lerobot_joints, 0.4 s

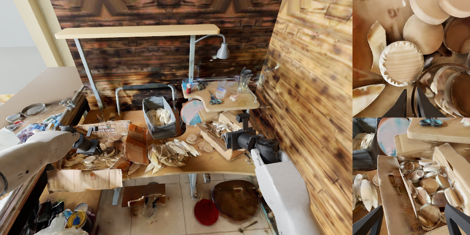R joints -10 -11 7 104 -9 -51 7, 687 -176 197, 85 23 -47, 26 -97 0, 71. L joints 65 51 -89 -51 84 45 19, 731 464 27, 32 -26 -91, -14 -96 23, 12. Torso joints -345. Base. Camera 154 58 733, 77 1 -64, 0 -100 -1
{"right_j1.pos": -10.1, "right_j2.pos": -11.2, "right_j3.pos": 6.9, "right_j4.pos": 104.5, "right_j5.pos": -9.4, "right_j6.pos": -50.6, "right_j7.pos": 7.2, "right_grip.pos": 79, "left_j1.pos": 64.6, "left_j2.pos": 50.9, "left_j3.pos": -89.3, "left_j4.pos": -50.7, "left_j5.pos": 84.4, "left_j6.pos": 44.6, "left_j7.pos": 18.8, "left_grip.pos": 13, "t1.pos": -345.0, "forward.pos": 0.0, "left.pos": 0.0, "turn_left.pos": 0.0}

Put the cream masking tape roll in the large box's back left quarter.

{"right_j1.pos": -10.1, "right_j2.pos": -11.2, "right_j3.pos": 6.9, "right_j4.pos": 104.5, "right_j5.pos": -9.4, "right_j6.pos": -50.6, "right_j7.pos": 7.2, "right_grip.pos": 80, "left_j1.pos": 64.6, "left_j2.pos": 50.9, "left_j3.pos": -89.3, "left_j4.pos": -50.9, "left_j5.pos": 84.5, "left_j6.pos": 44.6, "left_j7.pos": 18.6, "left_grip.pos": 0, "t1.pos": -345.0, "forward.pos": 0.0, "left.pos": 0.0, "turn_left.pos": 0.0}
